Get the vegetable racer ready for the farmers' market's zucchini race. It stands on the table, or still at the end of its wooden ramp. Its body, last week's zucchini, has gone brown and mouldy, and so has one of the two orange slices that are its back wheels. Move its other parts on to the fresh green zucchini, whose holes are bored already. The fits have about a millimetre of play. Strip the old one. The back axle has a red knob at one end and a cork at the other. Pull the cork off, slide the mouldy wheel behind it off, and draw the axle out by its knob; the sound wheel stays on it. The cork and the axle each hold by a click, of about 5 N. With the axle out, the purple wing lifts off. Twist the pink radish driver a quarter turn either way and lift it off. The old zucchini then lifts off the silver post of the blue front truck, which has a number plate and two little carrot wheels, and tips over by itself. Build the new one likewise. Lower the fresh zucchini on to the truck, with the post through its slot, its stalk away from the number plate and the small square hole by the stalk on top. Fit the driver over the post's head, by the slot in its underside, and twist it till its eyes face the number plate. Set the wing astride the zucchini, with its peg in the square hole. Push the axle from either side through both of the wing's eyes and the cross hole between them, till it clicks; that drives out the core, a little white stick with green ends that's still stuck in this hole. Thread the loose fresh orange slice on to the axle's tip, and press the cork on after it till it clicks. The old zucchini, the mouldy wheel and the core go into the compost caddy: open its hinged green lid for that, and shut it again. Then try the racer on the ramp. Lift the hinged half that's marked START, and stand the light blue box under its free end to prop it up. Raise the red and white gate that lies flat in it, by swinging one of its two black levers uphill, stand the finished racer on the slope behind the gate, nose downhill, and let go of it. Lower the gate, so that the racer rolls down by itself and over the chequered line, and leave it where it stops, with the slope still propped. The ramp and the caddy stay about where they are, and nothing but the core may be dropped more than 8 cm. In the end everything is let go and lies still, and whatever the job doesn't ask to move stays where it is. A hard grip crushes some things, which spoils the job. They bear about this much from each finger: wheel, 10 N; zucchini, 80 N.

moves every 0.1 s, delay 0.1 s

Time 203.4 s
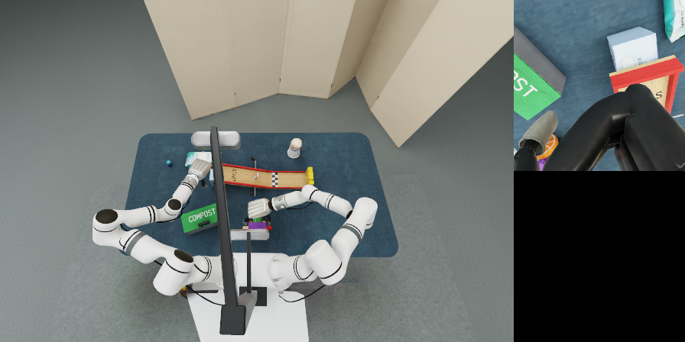C565 R495783315500581441400500500097e590712304 L435762366520598499530495595090e380681290

R499520498
R499519497
R500516498
R500513498
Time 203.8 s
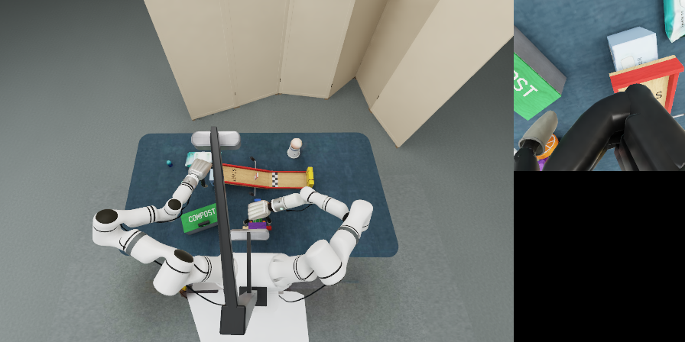C565 R495790315501581442400500499097e588717303 L435762366520598499530495595090e380681290

R500507499499500501470
R500502499499500500470
R500499499499500500487
R500499500500500500488
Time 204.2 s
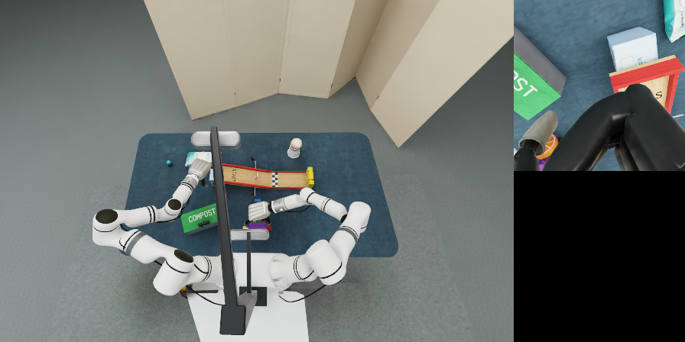C565 R495793314501581441400500499087e587719302 L435762366520598499530495595090e380680290

R500499500500500500488
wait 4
R499485500 L500486500498505501500
R499470500 L500472500497510503500
R495453509500509502490 L498466503498510504500
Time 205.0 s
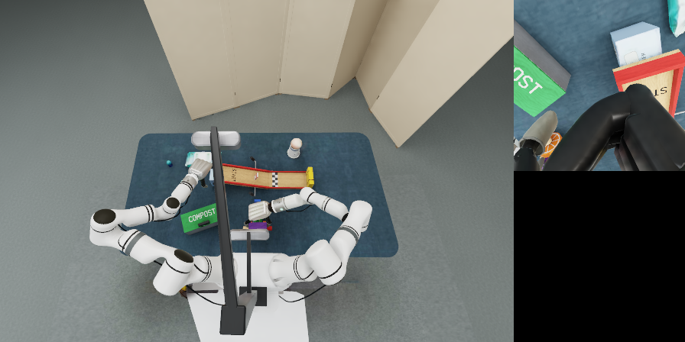C565 R495789314501580440400501499087e588716303 L436759366519598495535498594090e381676289

R490442518498518504490 L499471502497509503500
R484446533498528505490 L500484501498505501500
R481456544497534505490 L500494501
R480468552497536506490
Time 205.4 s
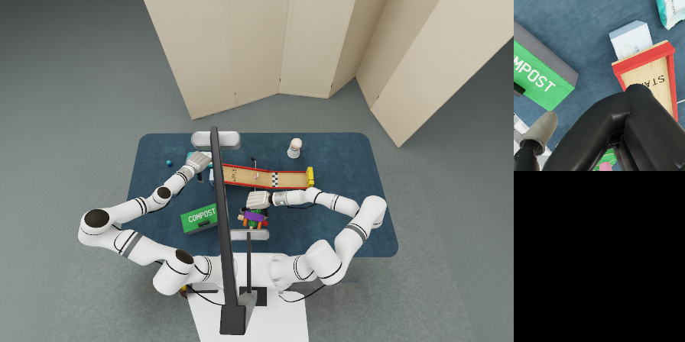C565 R490768323478576439405497530087e593701304 L436750367515598491544501590090e384664286

R479476555497536506490
R478485558496537505490
R477489559496537504490e447475536
R476496560495536505490
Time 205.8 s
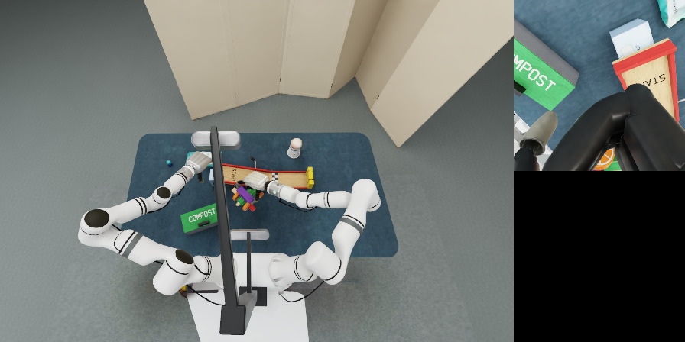C565 R481759346443569456434494575087e583687314 L436750366516598491544502590091e384664286

R474499560495535505490
R476504557495532505490
R475505552497529505490
R478507542497523504490
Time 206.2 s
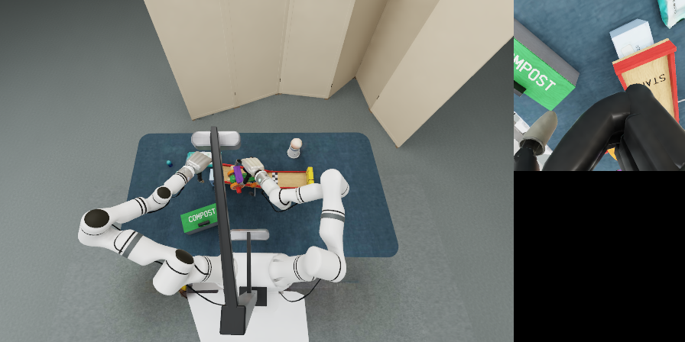C565 R472760370423562484478498598087e560688324 L436750366516598491544502590091e384664286

R480508534497518503490
R486510524499511502490
R489511514500506501490
R494507506
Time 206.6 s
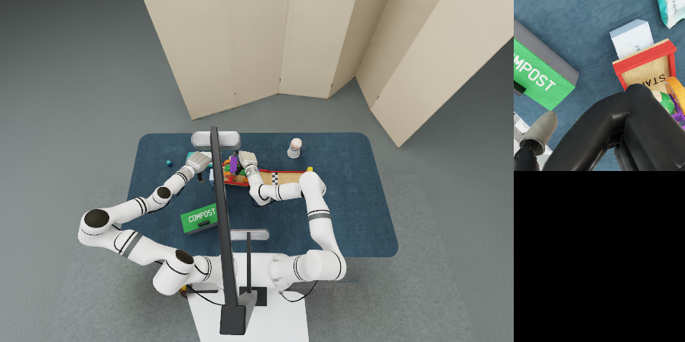C565 R466764382419559500500501600087e544694326 L436750366516598491544502590091e384664286

R497501502
R499498502
R499498502
R499498502
R499498502
R499498501
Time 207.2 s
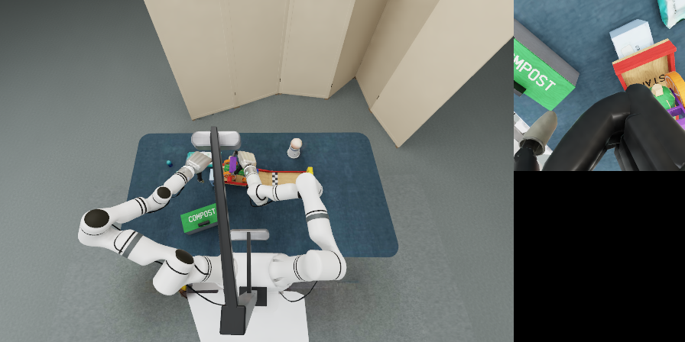C565 R465766383419559501502501600087e542696326 L436750366516598491544502590091e384664286

R499498500
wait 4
R501499501
R502499501500500499490
R500506501
R497512500
R495517499
